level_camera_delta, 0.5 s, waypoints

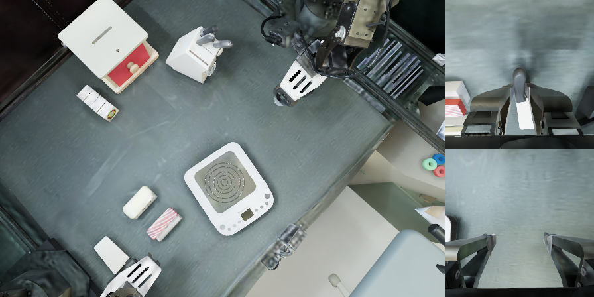R 139 622 232, -28 96 -2, 67 21 71, 61. L -215 693 -164, -13 98 13, -71 0 -70, 13. Camera 710, -1 99 16, 100 1 0

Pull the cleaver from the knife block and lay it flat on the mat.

R464500489507500505491 L500499500500500500533
